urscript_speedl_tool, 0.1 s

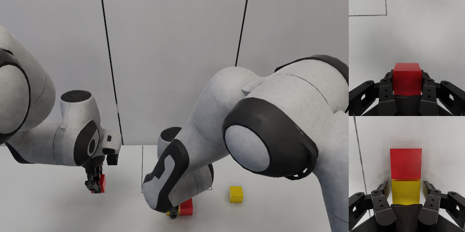R 8 857 555, 1 100 0, 4 0 -100, 55. L -221 747 563, 1 100 0, 4 0 -100, 37. Camera 882, 1 65 76, 100 -2 0

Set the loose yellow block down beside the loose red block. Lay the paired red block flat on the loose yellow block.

speedl(in_tool([-0.005, -0.001, -0.065, 0.00, 0.00, 0.00]), a=5) # right
rq_move(58) # right
speedl(in_tool([0.063, 0.001, 0.007, 0.00, 0.00, 0.00]), a=5) # left
rq_move(254) # left
